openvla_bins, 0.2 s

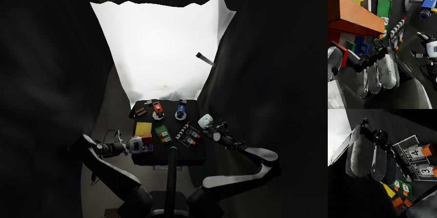R 305 139 1205, 0 54 84, 39 77 -50, 97, tips 26 133 65, 32 7 74, 21 72 4, 37 72 -9, 51 70 -22. L -182 247 1154, 2 54 84, 99 -11 5, 6, tips 28 -88 78, 25 -55 80, 14 -73 20, 29 -74 7, 44 -78 -6. Camera 1182, -1 -54 -84

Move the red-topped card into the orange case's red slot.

128 128 128 128 128 128 255 128 128 128 128 128 128 128 128 128 128 128 128 128 128 128 127 131 132 129 128 128 0 128 128 128 128 128 128 128 128 128 128 128 128 128 128 128
